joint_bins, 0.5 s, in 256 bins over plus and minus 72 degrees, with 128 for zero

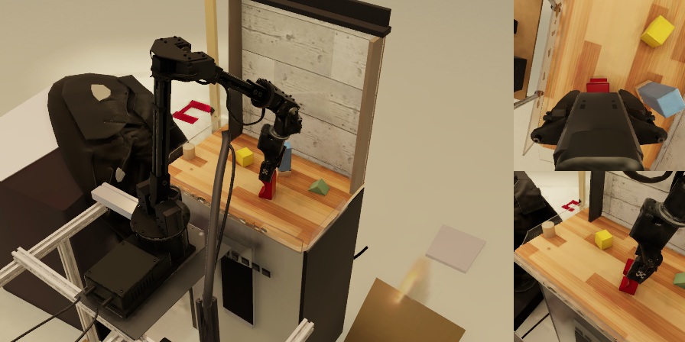R joints -19 9 29 12 59 -130, 263 -64 71, -5 19 -98, 97 23 0, 46. Camera -514 -550 798, 65 44 -62, 56 -83 0

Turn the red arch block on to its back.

149 119 141 87 110 175 233
